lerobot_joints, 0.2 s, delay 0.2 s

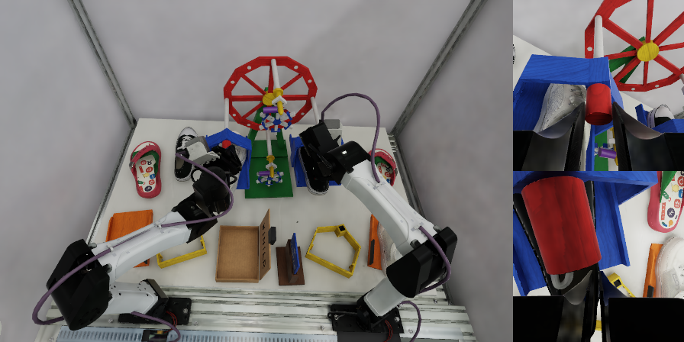R joints 31 95 96 -62 34 26, 358 -181 237, 64 -26 -72, -14 -96 23, 4. L joints -44 76 50 27 -49 -32, 375 117 301, 100 10 1, 7 -83 56, 26. Camera -127 33 931, 57 0 -82, 3 -100 3
{"right_j1.pos": 31.1, "right_j2.pos": 94.9, "right_j3.pos": 96.1, "right_j4.pos": -62.1, "right_j5.pos": 34.0, "right_j6.pos": 25.8, "right_grip.pos": 5, "left_j1.pos": -43.6, "left_j2.pos": 76.0, "left_j3.pos": 49.9, "left_j4.pos": 27.2, "left_j5.pos": -48.6, "left_j6.pos": -31.8, "left_grip.pos": 30}

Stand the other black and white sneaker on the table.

{"right_j1.pos": 32.5, "right_j2.pos": 86.8, "right_j3.pos": 90.3, "right_j4.pos": -63.1, "right_j5.pos": 33.7, "right_j6.pos": 24.1, "right_grip.pos": 0, "left_j1.pos": -43.5, "left_j2.pos": 76.0, "left_j3.pos": 49.9, "left_j4.pos": 27.2, "left_j5.pos": -48.6, "left_j6.pos": -31.9, "left_grip.pos": 0}
